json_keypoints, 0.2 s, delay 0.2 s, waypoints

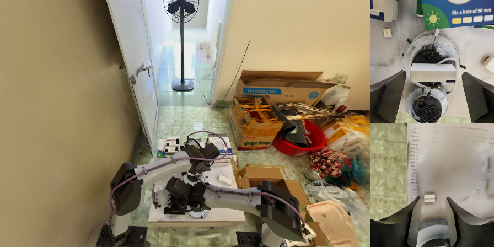R 116 86 62, -2 59 -81, 99 12 6, 36. L 279 -9 131, 52 6 -85, 19 -98 5, 85. Camera -77 23 837, 69 3 -72, 4 -100 0
{"right": {"points": [119.2, 15.8, 159.2, 88.6, 83.1, 60.6, 144.3, 89.6, 63.8]}, "left": {"points": [216.9, -15.9, 233.0, 289.3, -60.6, 133.4, 269.4, 42.7, 128.2]}}

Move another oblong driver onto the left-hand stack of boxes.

{"right": {"points": [119.5, 16.3, 159.4, 88.3, 83.3, 60.8, 144.0, 89.9, 63.7]}, "left": {"points": [218.3, -18.0, 212.8, 283.9, -44.7, 108.6, 270.7, 30.5, 109.0]}}
